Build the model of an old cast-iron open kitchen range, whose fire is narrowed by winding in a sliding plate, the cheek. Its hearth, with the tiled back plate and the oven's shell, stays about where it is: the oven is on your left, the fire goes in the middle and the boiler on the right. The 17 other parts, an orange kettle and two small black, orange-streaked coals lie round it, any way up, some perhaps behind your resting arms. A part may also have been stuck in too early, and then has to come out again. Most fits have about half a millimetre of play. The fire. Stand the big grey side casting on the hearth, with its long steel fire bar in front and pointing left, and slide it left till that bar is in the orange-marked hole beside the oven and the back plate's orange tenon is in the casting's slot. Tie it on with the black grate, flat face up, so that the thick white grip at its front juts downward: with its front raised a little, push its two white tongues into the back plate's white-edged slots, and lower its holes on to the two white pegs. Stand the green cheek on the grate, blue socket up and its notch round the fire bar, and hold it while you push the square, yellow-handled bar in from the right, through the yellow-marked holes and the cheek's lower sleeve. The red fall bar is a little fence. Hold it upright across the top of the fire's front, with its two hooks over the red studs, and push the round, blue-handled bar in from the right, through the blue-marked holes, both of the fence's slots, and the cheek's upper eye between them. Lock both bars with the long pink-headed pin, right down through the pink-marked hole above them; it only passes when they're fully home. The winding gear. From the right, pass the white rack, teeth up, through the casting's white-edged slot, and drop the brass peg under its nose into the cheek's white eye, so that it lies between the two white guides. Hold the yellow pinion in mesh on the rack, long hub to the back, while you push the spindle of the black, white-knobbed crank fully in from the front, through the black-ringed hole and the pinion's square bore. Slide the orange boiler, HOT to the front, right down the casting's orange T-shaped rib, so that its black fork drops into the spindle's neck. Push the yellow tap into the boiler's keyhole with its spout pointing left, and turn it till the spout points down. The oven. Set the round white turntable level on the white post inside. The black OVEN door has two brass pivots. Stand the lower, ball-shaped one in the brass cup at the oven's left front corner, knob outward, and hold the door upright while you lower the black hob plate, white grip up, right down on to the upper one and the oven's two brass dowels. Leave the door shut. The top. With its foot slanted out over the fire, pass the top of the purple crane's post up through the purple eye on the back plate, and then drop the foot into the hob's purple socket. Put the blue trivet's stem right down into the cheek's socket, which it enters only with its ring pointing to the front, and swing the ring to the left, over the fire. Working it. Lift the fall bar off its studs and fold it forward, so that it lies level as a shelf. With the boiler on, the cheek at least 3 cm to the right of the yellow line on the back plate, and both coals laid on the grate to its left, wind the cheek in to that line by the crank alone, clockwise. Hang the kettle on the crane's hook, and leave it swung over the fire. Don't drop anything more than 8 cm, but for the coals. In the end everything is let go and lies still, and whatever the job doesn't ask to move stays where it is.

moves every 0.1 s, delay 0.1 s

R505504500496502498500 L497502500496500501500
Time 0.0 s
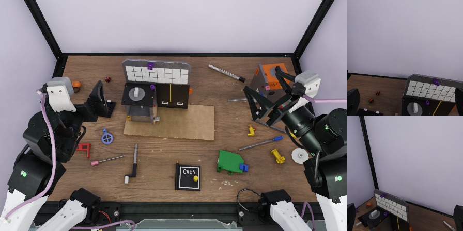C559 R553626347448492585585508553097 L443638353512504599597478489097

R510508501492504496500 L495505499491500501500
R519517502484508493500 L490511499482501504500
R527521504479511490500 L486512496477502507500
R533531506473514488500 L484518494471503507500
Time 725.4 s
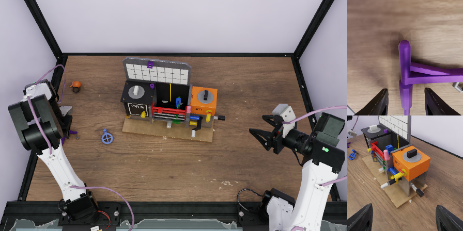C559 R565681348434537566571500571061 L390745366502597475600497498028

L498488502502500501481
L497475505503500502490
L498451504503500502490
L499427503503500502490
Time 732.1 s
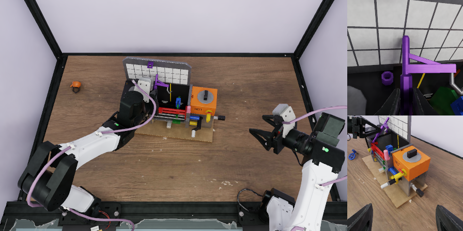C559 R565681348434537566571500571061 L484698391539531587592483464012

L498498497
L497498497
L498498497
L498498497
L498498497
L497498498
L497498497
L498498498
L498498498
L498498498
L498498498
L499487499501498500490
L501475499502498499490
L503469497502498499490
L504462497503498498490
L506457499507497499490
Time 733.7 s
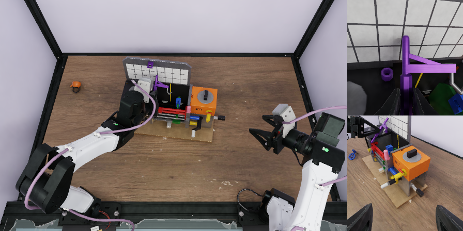C559 R565681348434537566571500571061 L484697390539534586592482465012

L509453500510498500490
L512462502515498500490
L513471504517498501490
L513478505518498500490
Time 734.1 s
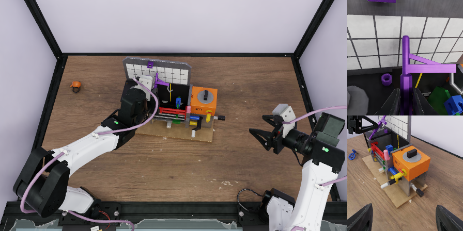C559 R565681348434537566571500571061 L485693389536532587593486467012

L512484506517498500490
L512486507517498500490
L513480508519498500490
L512476506517499498490
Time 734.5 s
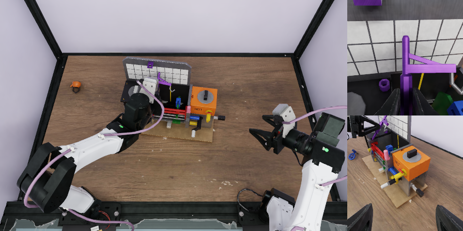C559 R565681348434537566571500571061 L487693390533525591594493468012

L511474505516499497490
L510475504515499497490
L510478503513500497490
L510482502511501497490
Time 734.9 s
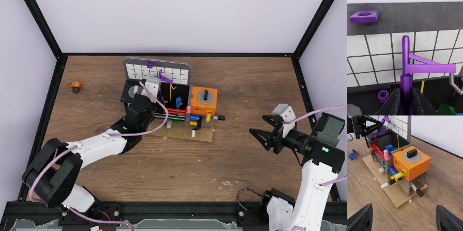C559 R565681348434537566571500571061 L488691392531517594595497469012

L509483501509502496490
L509483500508502496490
L508484500507502497490
L508486499506502497490
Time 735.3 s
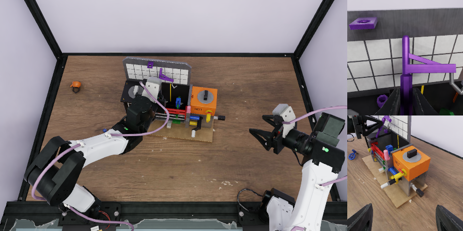C559 R565681348434537566571500571061 L488690392531513594595497469012

L508487499506502497490
L508488499506502497490
L508487499506502497490
L508487500505502497490
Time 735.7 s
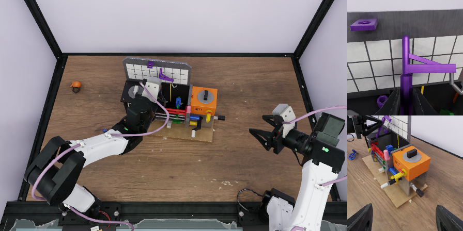C559 R565681348434537566571500571061 L488690392531513594595497469012

L508487500505502497490
L508488500505502498490
L508487500505502497490
L508488500505502497490
L508487500505502497490
L508488500505502497490
L508488500505502497490
L508488500505502497490
L508487500505502497490
L508487500505502497490
L508488499505502498490
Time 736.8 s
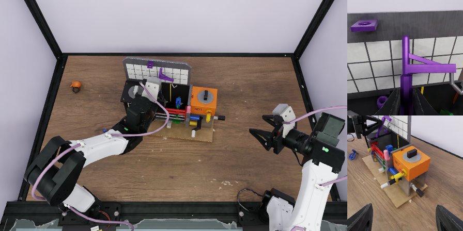C559 R565681348434537566571500571061 L488690392531512594595497469012

L508488499505502498490
L508489499504502498490
L507489499504501498490
L507490500504501498490
